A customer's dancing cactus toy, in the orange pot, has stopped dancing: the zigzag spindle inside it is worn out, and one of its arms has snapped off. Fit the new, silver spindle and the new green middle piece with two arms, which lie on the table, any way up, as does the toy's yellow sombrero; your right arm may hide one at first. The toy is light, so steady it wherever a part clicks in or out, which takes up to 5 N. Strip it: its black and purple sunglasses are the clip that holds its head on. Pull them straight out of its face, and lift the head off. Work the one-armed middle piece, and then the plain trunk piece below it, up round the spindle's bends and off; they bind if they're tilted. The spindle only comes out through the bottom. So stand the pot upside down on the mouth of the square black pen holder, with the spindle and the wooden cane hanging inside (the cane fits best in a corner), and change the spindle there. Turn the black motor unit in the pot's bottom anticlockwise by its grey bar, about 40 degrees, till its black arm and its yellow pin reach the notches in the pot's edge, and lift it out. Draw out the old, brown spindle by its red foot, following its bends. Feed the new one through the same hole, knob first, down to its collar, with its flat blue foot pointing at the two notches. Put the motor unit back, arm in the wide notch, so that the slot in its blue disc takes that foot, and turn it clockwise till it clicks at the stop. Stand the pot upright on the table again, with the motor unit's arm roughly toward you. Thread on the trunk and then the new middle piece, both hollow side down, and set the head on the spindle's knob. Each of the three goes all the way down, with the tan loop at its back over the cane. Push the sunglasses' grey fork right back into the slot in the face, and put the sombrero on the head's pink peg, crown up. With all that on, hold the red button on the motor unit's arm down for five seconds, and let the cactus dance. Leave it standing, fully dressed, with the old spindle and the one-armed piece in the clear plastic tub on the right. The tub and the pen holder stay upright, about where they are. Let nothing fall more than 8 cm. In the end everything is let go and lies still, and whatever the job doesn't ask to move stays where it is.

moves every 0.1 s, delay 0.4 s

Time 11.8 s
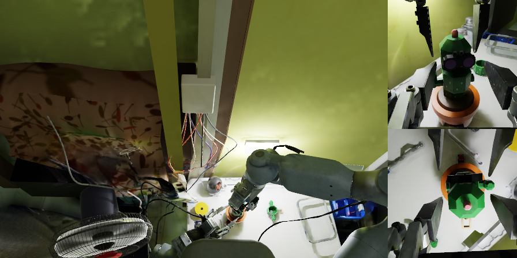C560 R542794333491599493429499571057e623679307 L537791331581513558558502419054e432770209

L502501502
R501501500500501499460 L501501502500500500460
R501501500500501499460 L500501501500500501460
R501500500500500500460 L500500500500500501460
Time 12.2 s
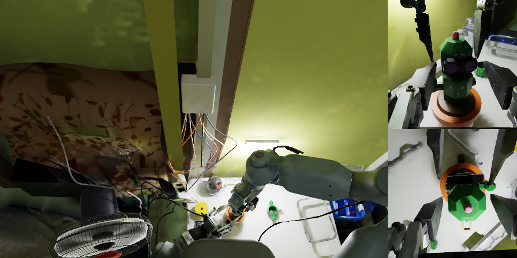C560 R542795333491599493429499571057e623680308 L539791332581513558558502419054e431771211

R500500500500500500462 L500500500500500500462
R500500500500500500462 L500500500500500500462
R500500500500500500462 L500500500500500500462
hold
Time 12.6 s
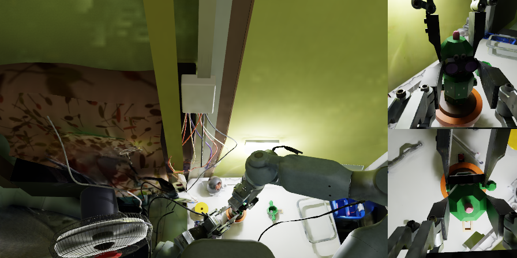C560 R542795333491599493430499571039e623680308 L539792333580513558558502419038e431771212

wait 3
L497500497
L494500494
L491500491
L490500490
L493500493
L494500494
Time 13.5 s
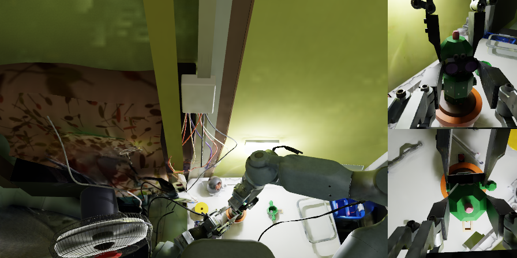C560 R542795333491599493430499571039e623680308 L538792332580513558558502419038e430770211

L494500494
L494500494
L494500494
L494499495
